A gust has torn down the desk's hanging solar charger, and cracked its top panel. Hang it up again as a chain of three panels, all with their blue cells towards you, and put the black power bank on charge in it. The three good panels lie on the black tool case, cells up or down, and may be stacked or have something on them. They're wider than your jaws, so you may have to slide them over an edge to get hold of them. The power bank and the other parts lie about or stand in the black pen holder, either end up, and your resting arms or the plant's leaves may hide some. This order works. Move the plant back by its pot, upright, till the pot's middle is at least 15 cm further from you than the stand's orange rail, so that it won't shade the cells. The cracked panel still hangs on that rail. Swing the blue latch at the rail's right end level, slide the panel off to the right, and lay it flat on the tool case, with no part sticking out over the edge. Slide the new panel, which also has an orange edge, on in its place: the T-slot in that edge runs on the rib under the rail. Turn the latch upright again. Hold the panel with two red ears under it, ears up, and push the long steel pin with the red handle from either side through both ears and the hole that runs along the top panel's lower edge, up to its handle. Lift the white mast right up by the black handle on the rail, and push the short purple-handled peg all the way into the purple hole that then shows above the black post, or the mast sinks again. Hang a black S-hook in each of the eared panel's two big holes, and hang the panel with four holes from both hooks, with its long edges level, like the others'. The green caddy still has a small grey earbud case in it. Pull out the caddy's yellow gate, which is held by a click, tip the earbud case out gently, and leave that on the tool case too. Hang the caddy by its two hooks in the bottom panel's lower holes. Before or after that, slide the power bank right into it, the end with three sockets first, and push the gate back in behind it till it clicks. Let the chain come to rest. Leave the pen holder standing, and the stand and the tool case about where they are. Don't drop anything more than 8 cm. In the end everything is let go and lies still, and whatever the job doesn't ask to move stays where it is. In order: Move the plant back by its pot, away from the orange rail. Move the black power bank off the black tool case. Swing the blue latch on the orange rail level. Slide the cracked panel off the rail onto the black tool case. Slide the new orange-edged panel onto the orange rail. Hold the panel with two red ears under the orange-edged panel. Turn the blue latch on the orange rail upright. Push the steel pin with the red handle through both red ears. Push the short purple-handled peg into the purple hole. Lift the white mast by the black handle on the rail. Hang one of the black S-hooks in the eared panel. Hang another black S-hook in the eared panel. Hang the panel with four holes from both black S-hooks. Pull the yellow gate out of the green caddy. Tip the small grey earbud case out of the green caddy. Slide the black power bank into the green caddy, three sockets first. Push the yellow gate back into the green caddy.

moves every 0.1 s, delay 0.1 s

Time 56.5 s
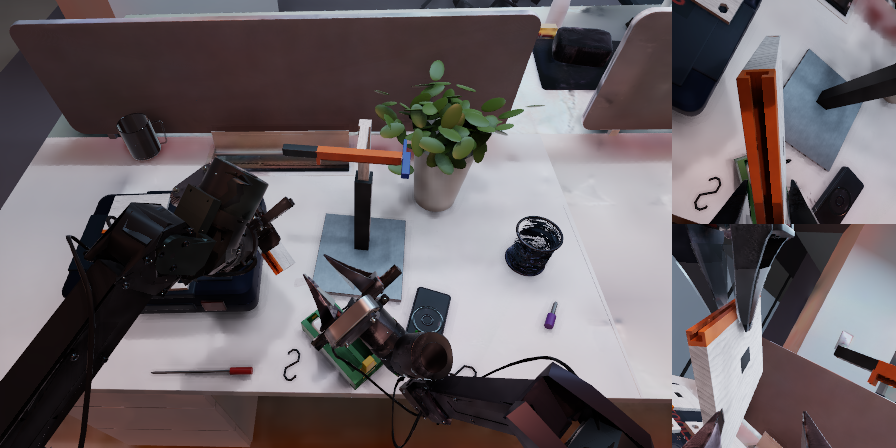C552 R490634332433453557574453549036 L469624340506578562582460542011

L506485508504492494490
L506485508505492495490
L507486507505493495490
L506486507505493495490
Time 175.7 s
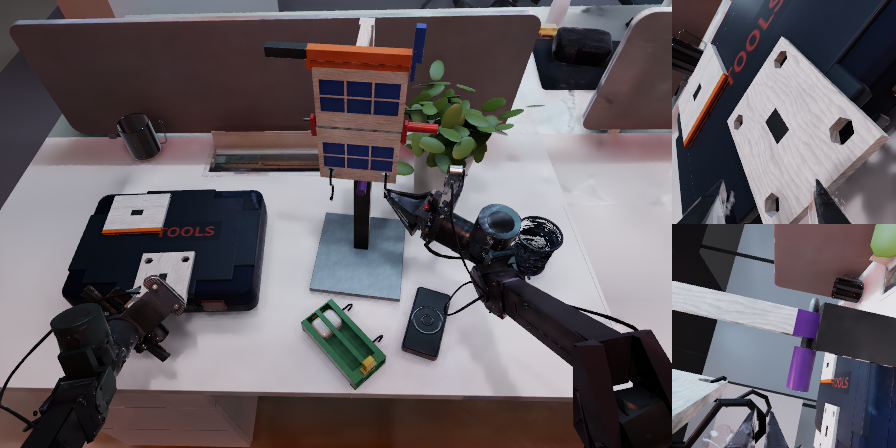C552 R520640373422490561504598521003 L414669341497547588558572463035

L501492495510505510500
L501494493510505511500
L501496492509504511500
L502494497507503507500
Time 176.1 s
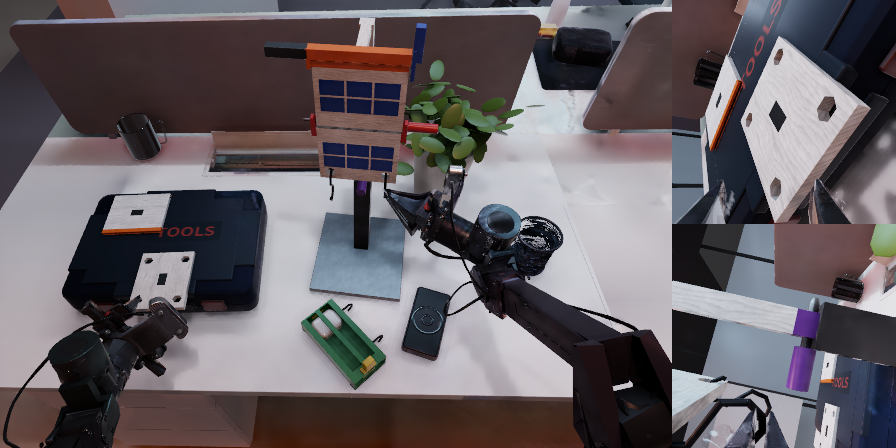C552 R520640373422490561504598521003 L414670337497537593546583468035

L501494498506503506500
L501495497506503506500
L501496495507503507500
L502495495507503508500
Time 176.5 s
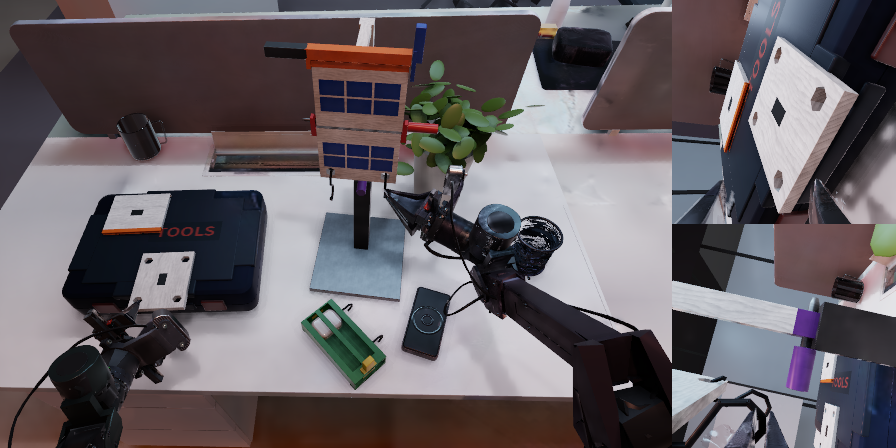C552 R520640373422490561504598521003 L414670335497532595539588472035

L502495495507502507500
L501494498505502505500
L500494501503501502500
L501494502503501501500
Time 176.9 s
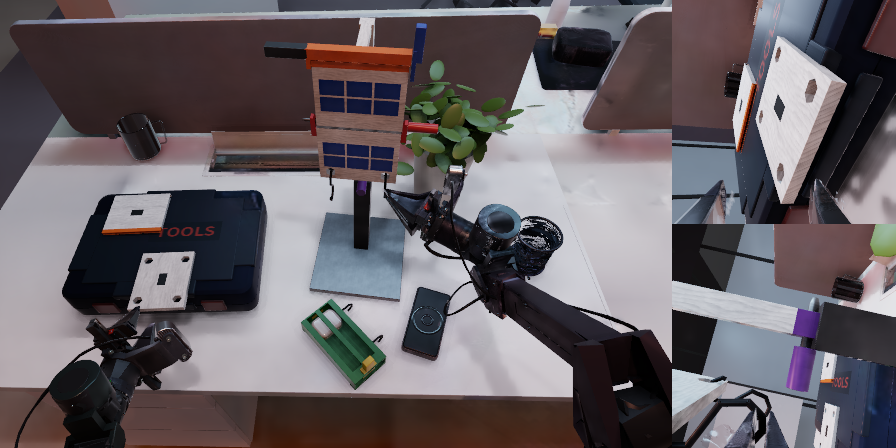C552 R520640373422490561504598521003 L414671333496527596532592475035

L501494502
L501495502
L501496501
L501497501
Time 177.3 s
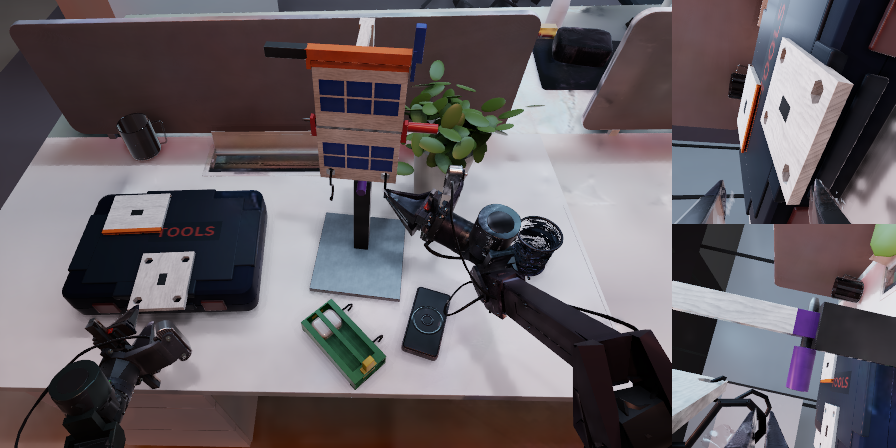C552 R520640373422490561504598521003 L414670333496526597531592477035

L501498501
hold
hold
hold
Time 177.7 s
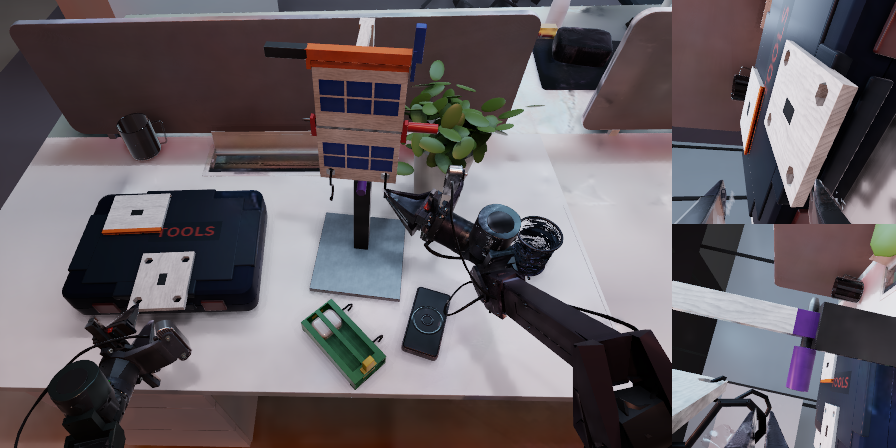C552 R520640373422490561504598521003 L414669333497525597531592478035

R500500500500500500514 L500508503503502506500
R500500500500500500508 L499516506505503513500
L499517508508504517500
L499509510511504519500
L500504511512504518500
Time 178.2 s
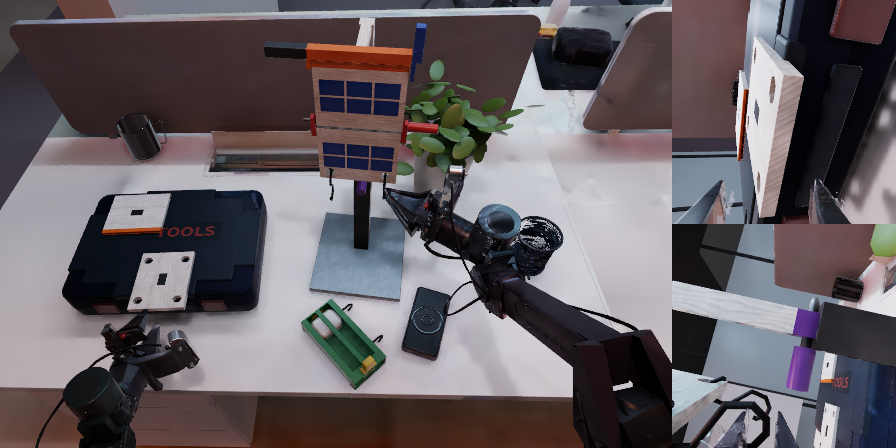C552 R520640373422490561504598521011 L414678335498521598518596480035

L499501511512503517500
L500496507509502511500
R503501497 L500491508507501506500
R506501495 L501494511505500502500
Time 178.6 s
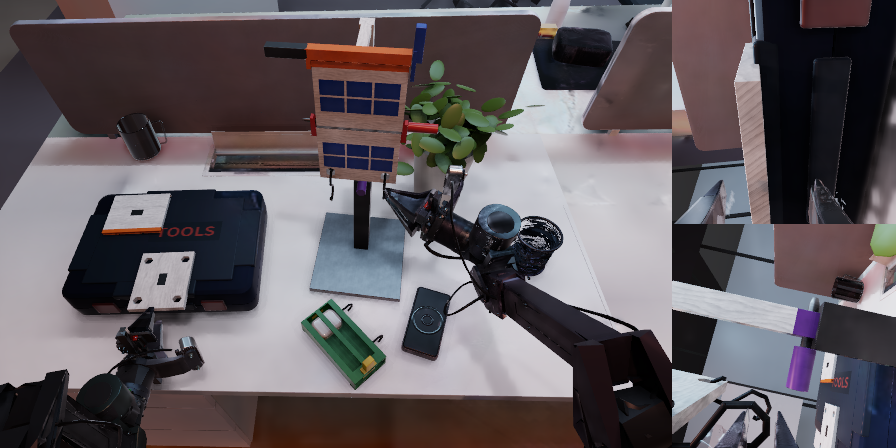C552 R520640373422491561504598520011 L414681339498510599501599490035

R508499495 L500499511503500501500
R506497498 L499499506
R505498498 L499498505
R505499497 L499499506501499500500
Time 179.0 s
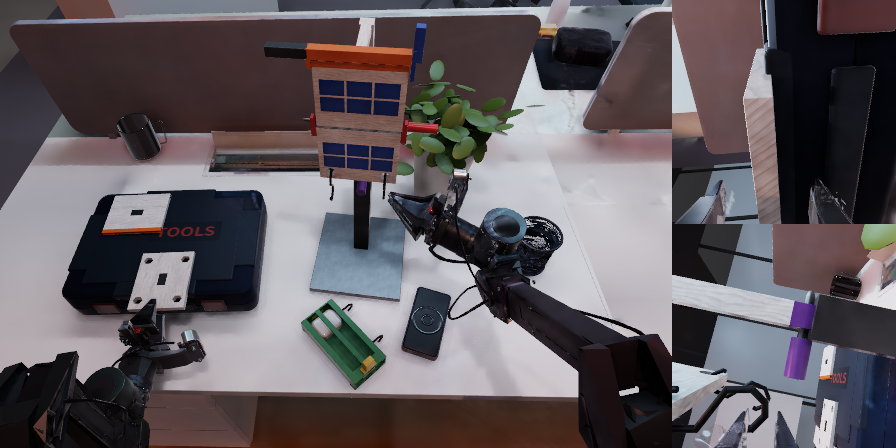C552 R522640371421491561504598520011 L414680342499506600500600494035

R506499497 L498501507501499500500
R506498497 L498502507502499500500
R505498497 L499500506
R503498498 L499498503
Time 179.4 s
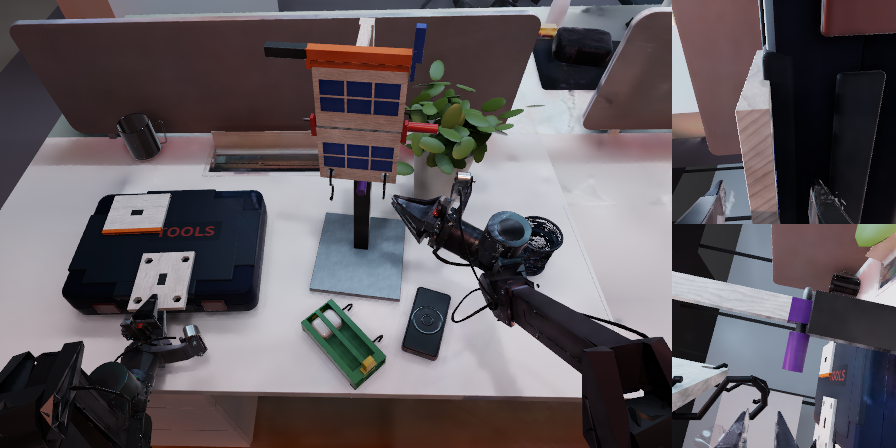C552 R523641369421491561504598520011 L414680345499505600500600495035

R502498500 L499497501
R502498500
R502498500
R501498500
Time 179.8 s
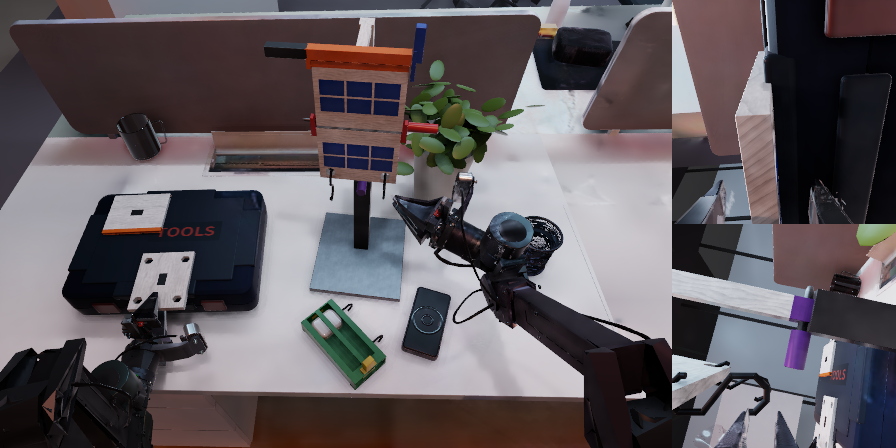C552 R524640369421491561504598520011 L414680346499504600499600496035

R500499500
R500500500
hold
hold
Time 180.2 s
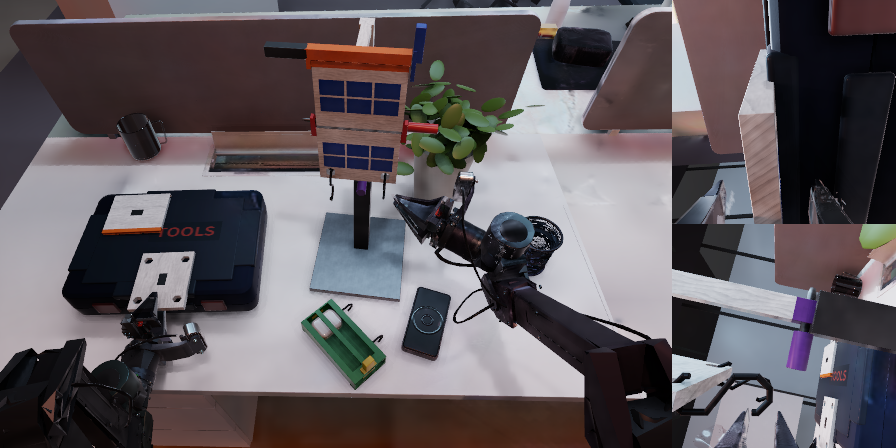C552 R524640369421490561504598521011 L414680346499503600500600496035

hold
hold
L500501500500500500465
L500501500500500500465
L500500500500500500479
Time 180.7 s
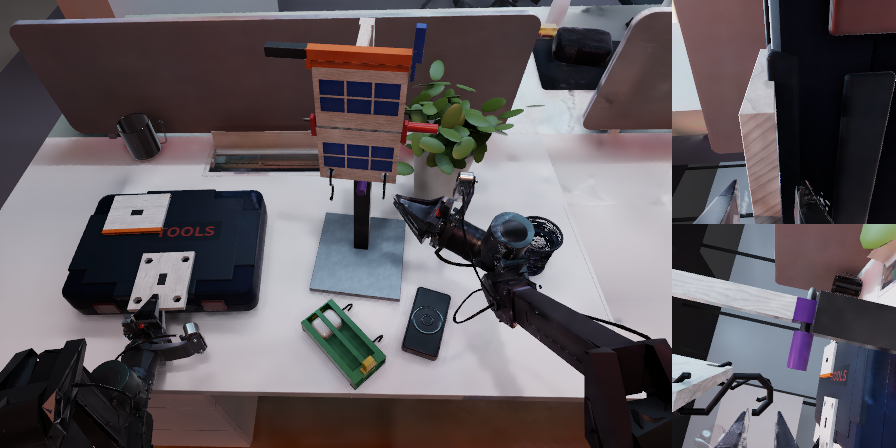C552 R524640369421490561504598521011 L414679346498503600500600497017

L500503499499500499490
L500503499499500500490
L500503500499500500490
L500503500
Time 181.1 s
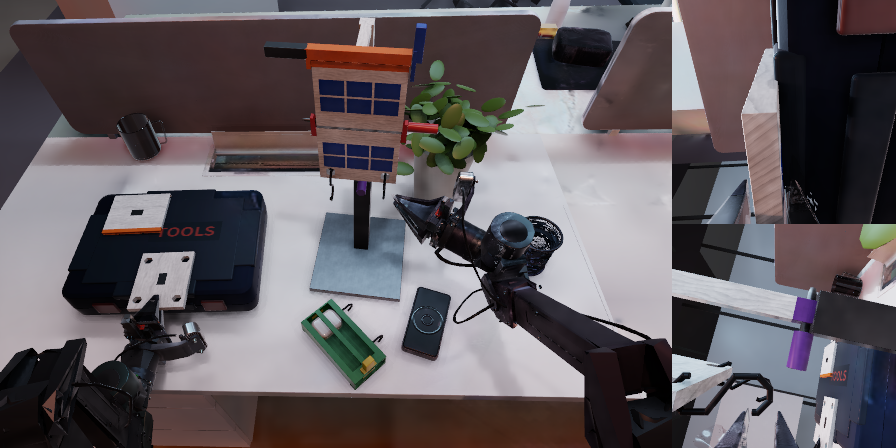C552 R524640369421490561504598521011 L414679346498502600500600498011

L500503500
L500503500
L500502500
L500502500
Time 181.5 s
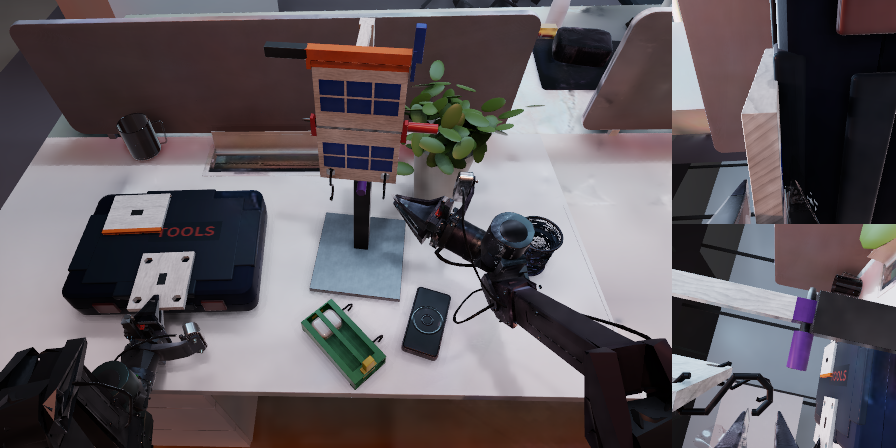C552 R524640369421490561504598521011 L414679346498502600500600498011

L500502500
L500502500
L500503500
L500502499
L500502500
L500502500
L500502499
L500502499
L500502500
L500502500
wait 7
R502503495495501502538 L504488495500502497490
R503507491489501503538 L508474490500504494490
R504507489485502504524 L516475494500509487490
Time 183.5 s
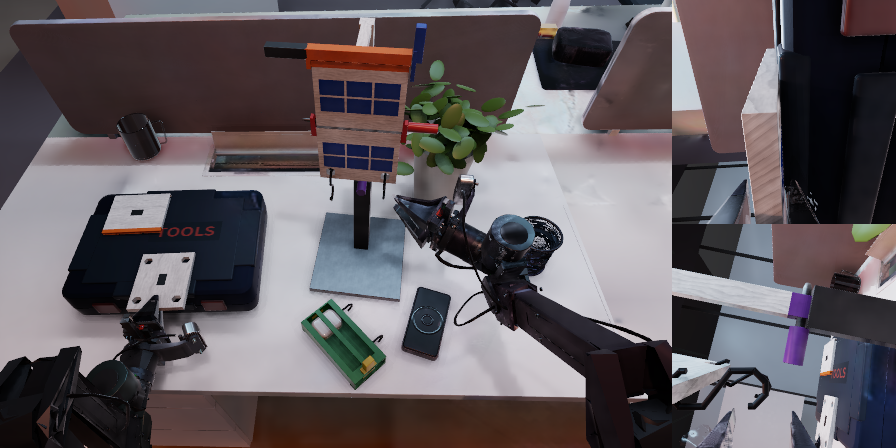C552 R524641368422492562503599517034 L414678344499505600501600495011

R505508489484503504505 L521477503503511483490
R504509489484503504500 L524477507504513481490
R503510489484503504500 L527476507503514480490
R503510489484503504500 L528476506502515479490
